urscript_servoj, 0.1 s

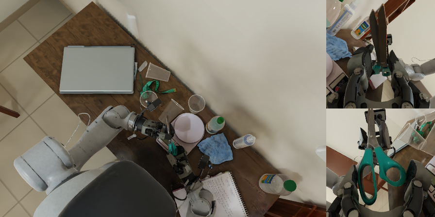R joints -89 -67 62 -91 -3 -44 36, 301 27 160, 25 95 18, 55 2 -84, 86. L joints 97 -87 -95 -96 -1 -50 -64, 335 76 207, 40 -89 20, -62 -11 78, 25. Camera 212 -5 1251, 17 17 -97, 70 -71 0
servoj([-1.5545, -1.1722, 1.0895, -1.5901, -0.0570, -0.7731, 0.6284]) # right
rq_move(72) # right
servoj([1.6969, -1.5213, -1.6516, -1.6793, -0.0207, -0.8654, -1.1223]) # left
rq_move(202) # left

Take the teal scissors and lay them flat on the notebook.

rq_move(96) # right
rq_move(216) # left
